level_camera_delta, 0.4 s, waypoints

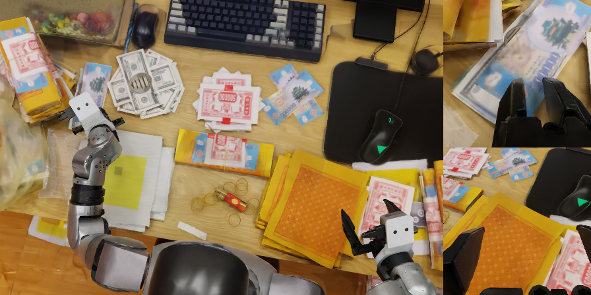R 273 780 44, -20 57 80, 97 4 22, 81. L -300 931 280, -35 67 65, 89 0 46, 16. Camera 944, 0 98 20, 100 0 0

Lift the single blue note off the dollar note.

L514505497493493497499
